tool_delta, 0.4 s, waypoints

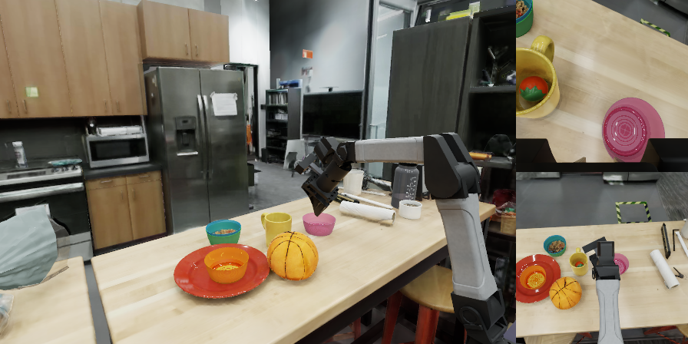R 196 348 883, -39 77 51, 58 -22 78, 32. Camera 458, -1 23 97, 100 2 0

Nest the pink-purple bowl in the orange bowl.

R483503489499502500500
